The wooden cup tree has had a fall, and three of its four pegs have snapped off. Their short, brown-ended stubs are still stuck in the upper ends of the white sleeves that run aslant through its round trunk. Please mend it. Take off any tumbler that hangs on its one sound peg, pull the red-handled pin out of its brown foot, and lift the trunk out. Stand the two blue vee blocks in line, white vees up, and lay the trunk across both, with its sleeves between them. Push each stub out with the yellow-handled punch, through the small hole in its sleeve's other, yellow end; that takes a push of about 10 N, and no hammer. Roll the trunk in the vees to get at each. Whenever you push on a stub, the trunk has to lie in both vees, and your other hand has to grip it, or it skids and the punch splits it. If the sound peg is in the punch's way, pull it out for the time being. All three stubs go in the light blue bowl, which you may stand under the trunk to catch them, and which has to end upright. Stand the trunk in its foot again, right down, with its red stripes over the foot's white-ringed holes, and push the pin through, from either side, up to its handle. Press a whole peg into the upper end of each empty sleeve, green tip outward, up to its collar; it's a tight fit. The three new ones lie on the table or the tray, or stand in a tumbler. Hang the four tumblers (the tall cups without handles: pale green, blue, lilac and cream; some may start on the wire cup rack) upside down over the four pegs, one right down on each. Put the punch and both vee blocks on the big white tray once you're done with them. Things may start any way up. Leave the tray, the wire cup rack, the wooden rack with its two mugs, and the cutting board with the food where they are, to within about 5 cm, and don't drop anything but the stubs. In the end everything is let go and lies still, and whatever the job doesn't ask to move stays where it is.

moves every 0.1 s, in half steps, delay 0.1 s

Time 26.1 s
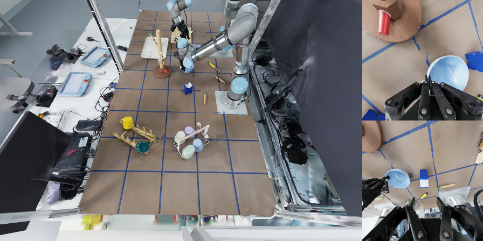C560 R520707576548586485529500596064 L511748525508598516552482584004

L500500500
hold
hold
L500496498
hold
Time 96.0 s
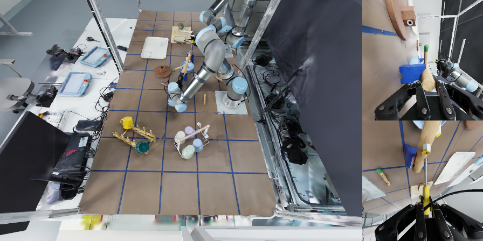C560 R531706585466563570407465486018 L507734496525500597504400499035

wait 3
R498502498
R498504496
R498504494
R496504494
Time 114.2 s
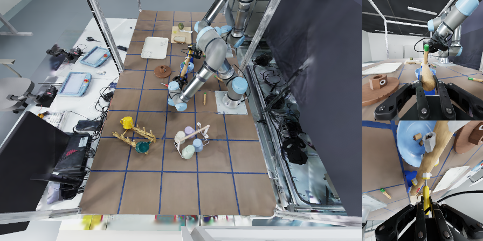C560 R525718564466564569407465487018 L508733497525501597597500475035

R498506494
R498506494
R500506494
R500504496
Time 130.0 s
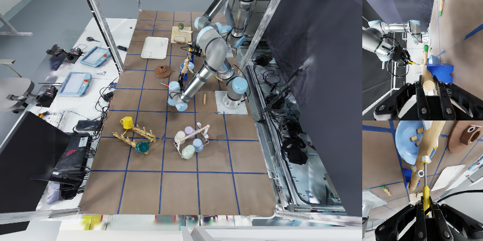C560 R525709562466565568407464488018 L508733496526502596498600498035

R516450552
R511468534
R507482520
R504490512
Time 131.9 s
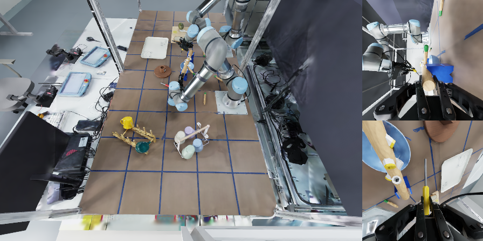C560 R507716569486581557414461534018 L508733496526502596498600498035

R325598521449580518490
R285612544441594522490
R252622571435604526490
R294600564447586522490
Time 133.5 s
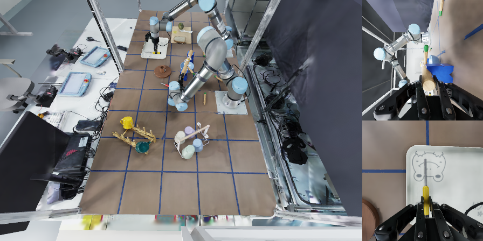C560 R438750592494600500500500600018 L508733496526502596498600498035

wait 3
R502502500
R502504500
R502506500
R500508500
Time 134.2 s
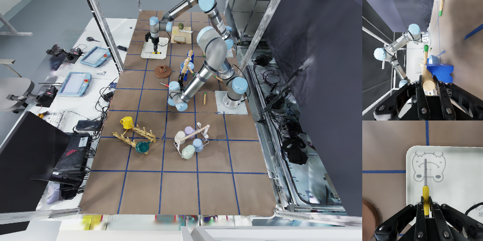C560 R438751592494600500500500600018 L508733496526502596498600498035

R500508500
R500508500
R500508500
R500508500
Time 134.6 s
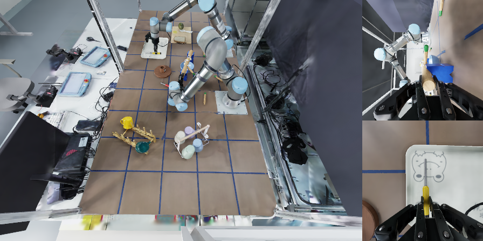C560 R438752592494600500500500600018 L508733496526502596498600498035

R500508500
R500508500
R500508500
R500508500
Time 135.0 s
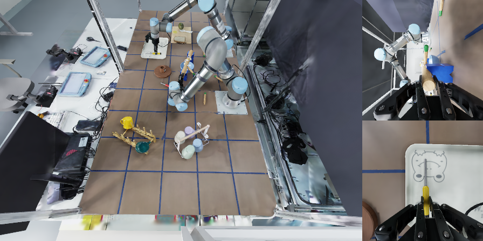C560 R438753592494600500500500600018 L508733496526502596498600498035

R500508500
R500508500
R500508500
R500508500
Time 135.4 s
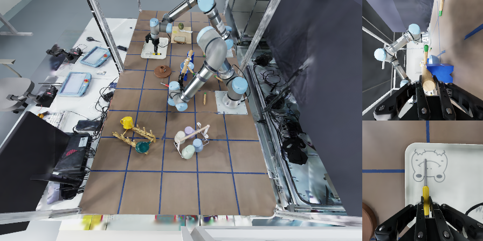C560 R438754592494600500500500600018 L508733496526502596498600498035

R500508500
R500508500
R498508500
R498508500
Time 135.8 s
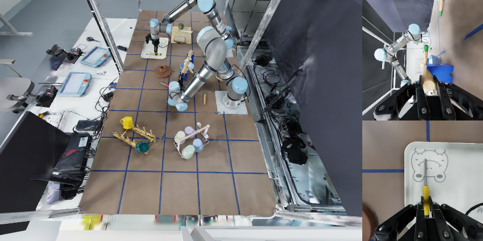C560 R438755592494600500500500600018 L508733496526502596498600498035

R498508500
R500506500
R500506500
R500506500
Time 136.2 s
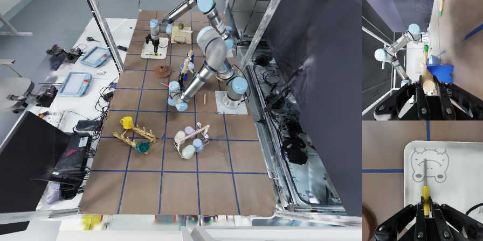C560 R438756592494600500500500600018 L508733496526502596498600498035

R500508500
R500500500
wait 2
R502496500
R502494500
R502492500
R502490500
R502490500
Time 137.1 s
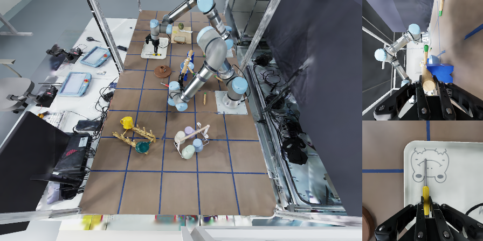C560 R438756592494600500500500600018 L508733496526502596498600498035

R500492500500500500520
R500492500500500502520
R498492500500500502520
R498492500500500502520
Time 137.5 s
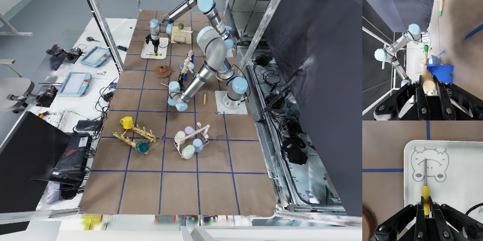C560 R438755592494600500500500600021 L508733496526502596498600498035

R498496500500500500513
hold
hold
hold
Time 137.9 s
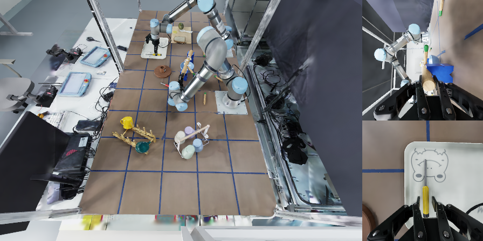C560 R438755592493600500500500600038 L508733496526502596498600498035

hold
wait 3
R504478500
R504454500
R504408500
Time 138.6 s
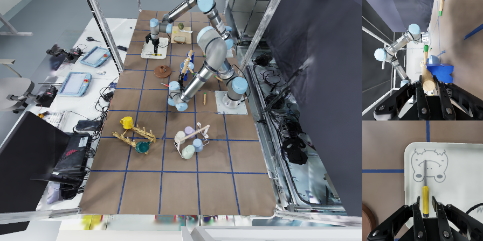C560 R438754592494600500500500600038 L508733496526502596498600498035

R502368500
R502342500
R502330500
R502344498
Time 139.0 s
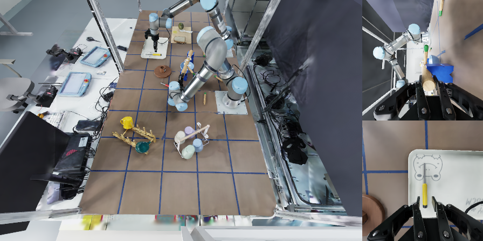C560 R439744592494600500500500600038 L508733496526502596498600498035

R502364498
R502404498
R500436500
R500462500
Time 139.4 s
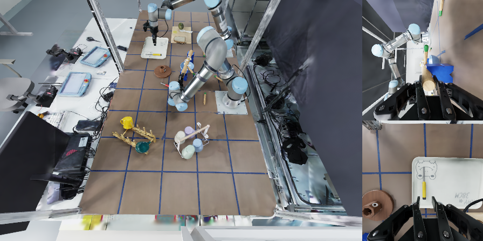C560 R439725592494600500500500600038 L508733496526502596498600498035

R500478500
R500488500
R500492500
R500494500
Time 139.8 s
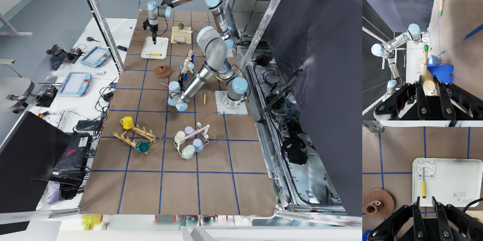C560 R439722592494600500500500600038 L508733496526502596498600498035

R500496500
hold
hold
hold
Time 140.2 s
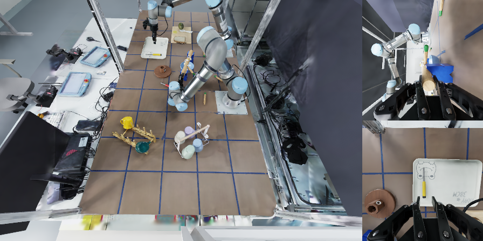C560 R439721592494600500500500600038 L508733496526502596498600498035

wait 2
L500478500
L500456500
L500422500
L498396500
L498394500
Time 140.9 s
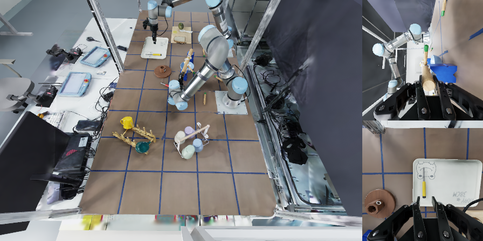C560 R439721592494600500500500600038 L508729496526502596499600498035

L498398500
L500426500
L500452500
L500472500
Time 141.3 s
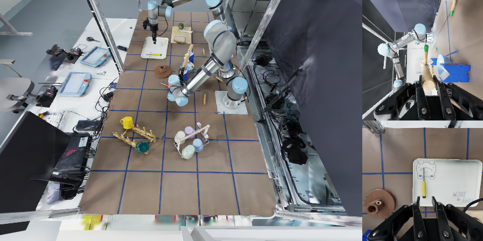C560 R439721592494600500500500600038 L508717496526502596499600498035

L500486500
L500494500
hold
hold
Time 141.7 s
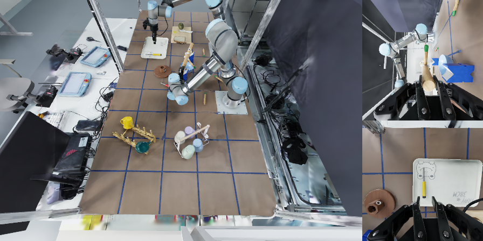C560 R439722592494600500500500600038 L508715496526502596498600498035

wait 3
L498498500498502502490
L492488496494510504490
L486470490488520508490
L475446483478532515490
L467422475467544521490
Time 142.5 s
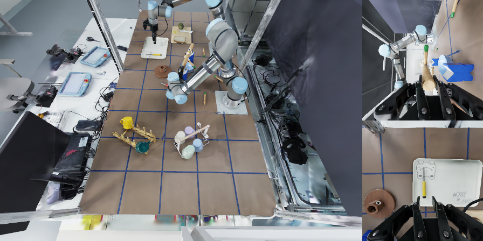C560 R439722592494600500500500600038 L507713496530505595497600496035

L459396467455552527490
L453370461443558534490
L449344456431560538490
L445318452421558544490
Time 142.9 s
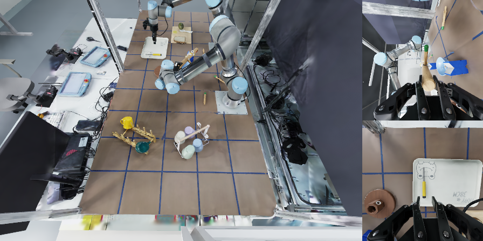C560 R439722592494600500500500600038 L503702492547524585484597481035

L446294450413554551490
L450272447408546557490
L456254449408536563490
L471306461429524550490
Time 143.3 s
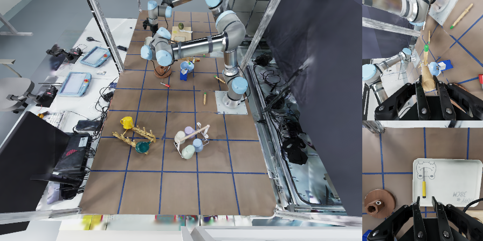C560 R439722592494600500500500600038 L496679486556560557458580457035

L479302465434516552490
L489300466438508554490
L497292466440504556490
L503296468444500556490
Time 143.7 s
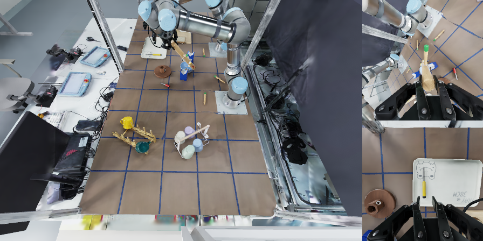C560 R439722592494600500500500600038 L493658482546582534441556443035

L509320474453498549490
L509362480465496537490
L510410488479496525490
L506446494488498514490
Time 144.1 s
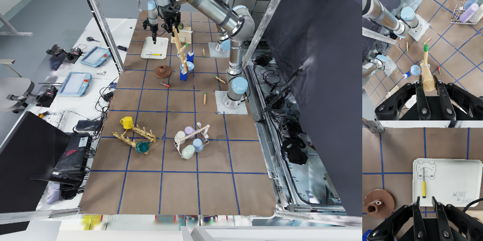C560 R439722592494600500500500600038 L493633478525596512431526433035

L504472496494498508490
L502486498
L502494500
hold
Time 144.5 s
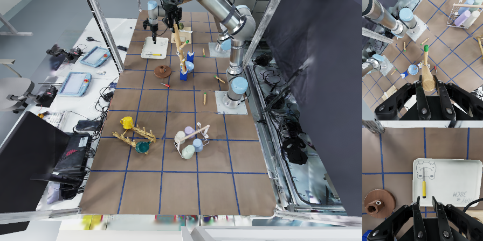C560 R439722592494600500500500600038 L494629477520598509430520431035

hold
hold
hold
hold
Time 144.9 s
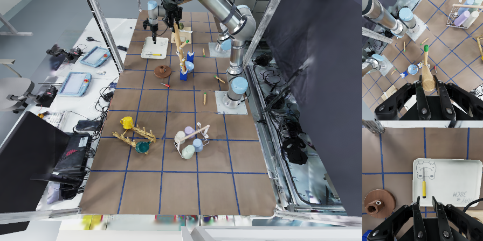C560 R439722592494600500500500600038 L494628477519598508430520431035

hold
L480508517498500500490
L428526564492496506490
L364554636486492514490
L315586722483486525490
L342578699485488522490
L387560653490490516490
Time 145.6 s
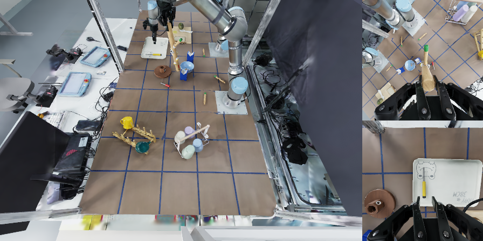C560 R439722592494600500500500600038 L481633491514599504432513428035

L392576689491488520490
L399588719493486522490
L418576687495488518490
L435570670496490516490
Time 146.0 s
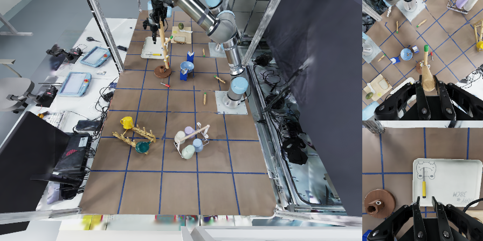C560 R439722592494600500500500600038 L466642513506600500435504424035

L461548613498494510490
L478530571498496506490
L487516538
L493508518
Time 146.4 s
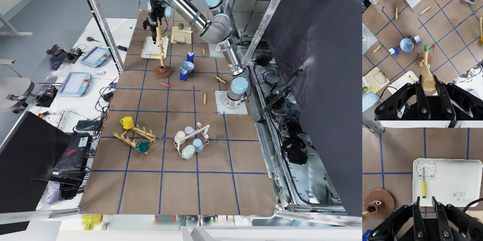C560 R439722592494600500500500600038 L460649529501600499437500422035

L496504508
L498504504
hold
hold
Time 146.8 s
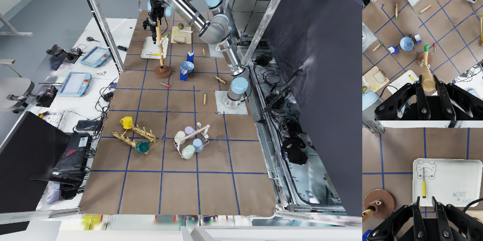C560 R439722592494600500500500600038 L460649531500600499437499422035

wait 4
L500502496500502500490
L500506492
L500510488500506500490
L500508486500506502490
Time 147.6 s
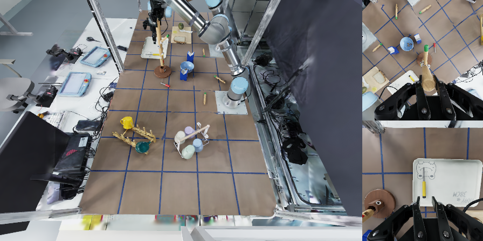C560 R439722592494600500500500600038 L460650531501600499437499422035

L500510486500506502490
L500510486500506502490
L500510488
L500510490
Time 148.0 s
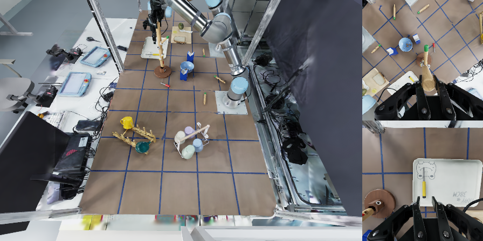C560 R439722592494600500500500600038 L460652530500600498435499424035

L500508494
L500508496
L500508496
L500506498
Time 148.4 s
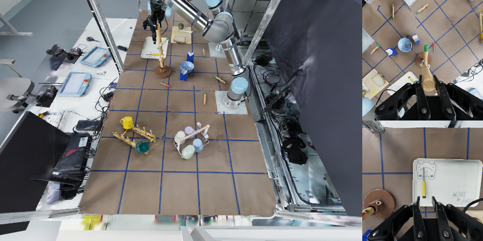C560 R439722592494600500500500600038 L460653529500600498434499425035

L500506498
L500506498
L500508498
L500508498
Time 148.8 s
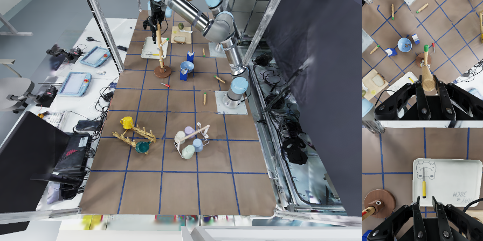C560 R439722592494600500500500600038 L460655529500600498434499425035

L500514498
L500518498
L500522498
L500526500
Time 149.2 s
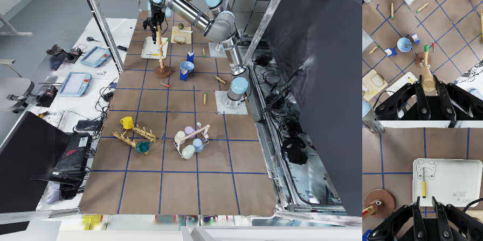C560 R439722592494600500500500600038 L460657528500600498434499425035

L500520500
L500520500
L500518500
L500516500
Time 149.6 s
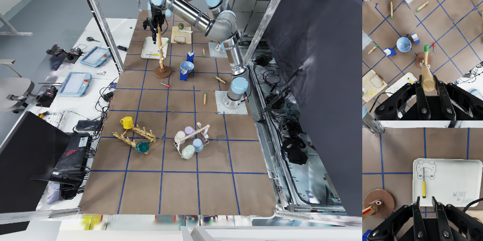C560 R439722592494600500500500600038 L460659528500600498434499425035

L500516500
L500516500
L500514500
L500510498
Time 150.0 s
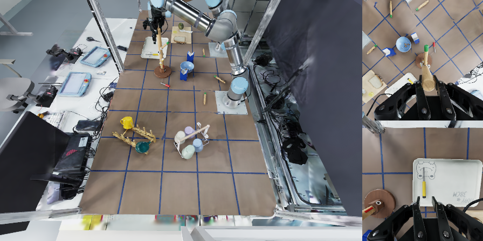C560 R439722592494600500500500600038 L460662528500600498434499425035

L500508498
L500506498
L500506500
L500506500
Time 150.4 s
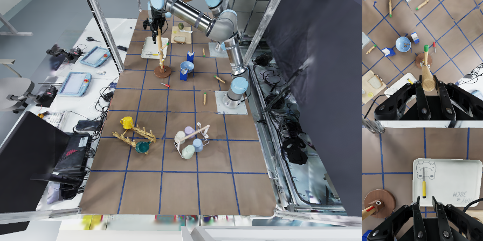C560 R439722592494600500500500600038 L460664528500600498434499425035

L500506500
L500504500
L500504500
L500504500
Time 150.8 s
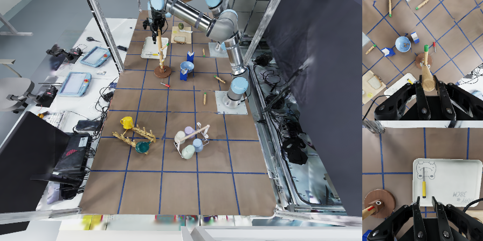C560 R439722592494600500500500600038 L460665528500600498434499425035

L500504500
L500506500
L500506500
L500508498
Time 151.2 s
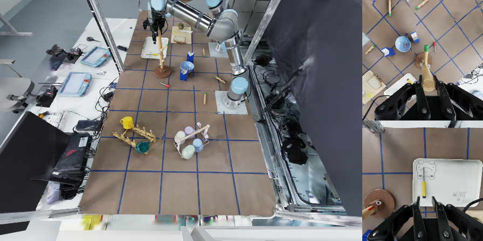C560 R439722592494600500500500600038 L460665528500600499434499425035

L500510498
L500500500
hold
hold
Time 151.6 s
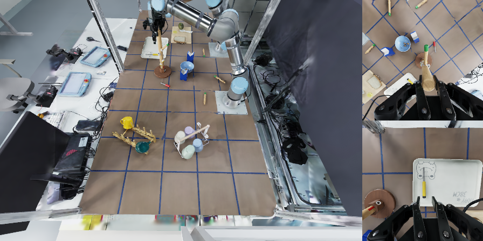C560 R439722592494600500500500600038 L460665528499600499434499425035

hold
hold
hold
hold
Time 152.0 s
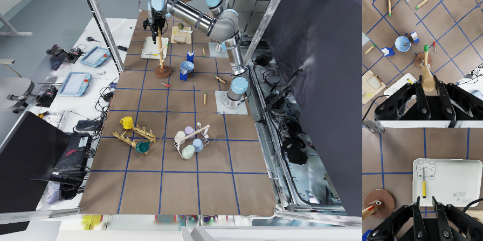C560 R439722592494600500500500600038 L460665528500600499434499425035

R510502490500502500500
R535512465500510500500
R576524430498520500500
R625538394498532500500
R670552367498542500500
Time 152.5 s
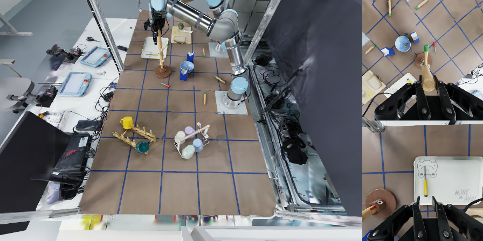C560 R443723589494600500504500600038 L460665528500600499434499425035

R708562356498550500500
R671550387498540500500
R685554394498542500500
R685552408498540500500
